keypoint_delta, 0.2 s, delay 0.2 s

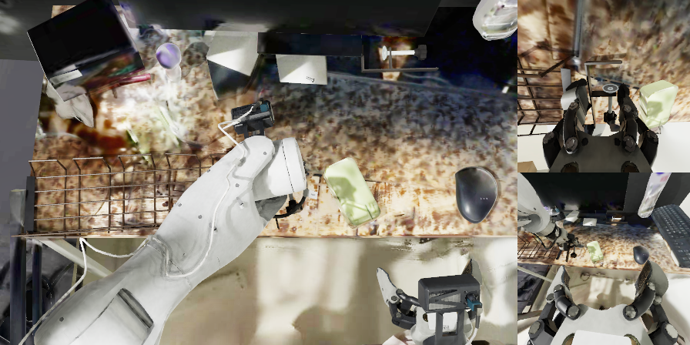R 233 857 141, -9 30 95, 100 2 9, 120. L 35 1038 329, 10 95 29, 97 -16 20, 49. Camera 1055, 0 95 31, 100 0 0

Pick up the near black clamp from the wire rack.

L501498501518498503485504496
